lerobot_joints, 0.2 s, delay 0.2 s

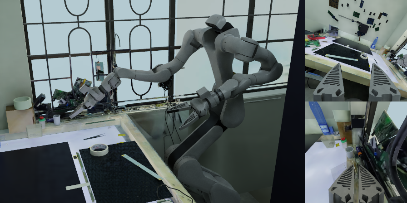R joints -39 -11 -5 -73 23 -52 -18, 791 -306 36, 76 -13 -64, -17 -99 0, 14. L joints 141 -17 -10 -166 -17 31 -11, 353 257 173, 92 -1 -38, 12 -94 32, 119. Camera 955 1633 814, -31 -89 -34, -94 33 0
{"right_j1.pos": -39.4, "right_j2.pos": -10.5, "right_j3.pos": -4.7, "right_j4.pos": -73.0, "right_j5.pos": 22.9, "right_j6.pos": -51.8, "right_j7.pos": -17.8, "right_grip.pos": 12, "left_j1.pos": 141.0, "left_j2.pos": -16.9, "left_j3.pos": -9.5, "left_j4.pos": -166.4, "left_j5.pos": -17.5, "left_j6.pos": 31.5, "left_j7.pos": -11.1, "left_grip.pos": 99}

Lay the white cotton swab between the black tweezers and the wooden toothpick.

{"right_j1.pos": -35.7, "right_j2.pos": -4.7, "right_j3.pos": 3.5, "right_j4.pos": -66.4, "right_j5.pos": 1.7, "right_j6.pos": -50.9, "right_j7.pos": 0.5, "right_grip.pos": 13, "left_j1.pos": 141.0, "left_j2.pos": -16.9, "left_j3.pos": -9.5, "left_j4.pos": -166.4, "left_j5.pos": -17.5, "left_j6.pos": 31.5, "left_j7.pos": -11.1, "left_grip.pos": 99}
